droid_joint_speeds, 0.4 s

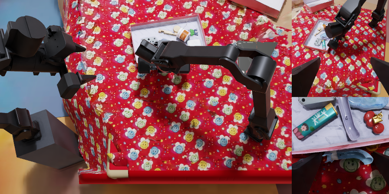R joints 11 114 77 -39 20 59, 251 -76 32, 40 3 -91, 0 -100 -3, 86. L joints 2 62 81 -59 1 0, 110 140 327, 28 -70 -65, -93 -38 1, 86. Camera -217 -28 934, 35 2 -94, 0 -100 -2

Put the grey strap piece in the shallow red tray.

[0.00, 0.00, -0.01, 0.01, 0.01, 0.00, 0.71, 0.00, 0.00, 0.00, 0.00, 0.00, 0.00, 0.00]
